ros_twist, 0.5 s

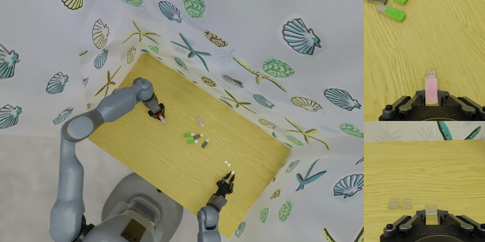R 506 -283 14, 82 -7 -57, -9 -100 0, 18. L 540 210 15, -17 -39 -91, -92 39 0, 19. Camera 468 23 1451, 9 6 -99, 56 -83 0

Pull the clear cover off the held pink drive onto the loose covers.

right_twist: {linear: {x: 0.001, y: -0.001, z: -0.006}, angular: {x: 0.00, y: -0.01, z: -0.02}}
right_gripper: {position: 0.000}
left_twist: {linear: {x: 0.000, y: 0.000, z: -0.004}, angular: {x: 0.00, y: 0.00, z: 0.00}}
left_gripper: {position: 0.000}
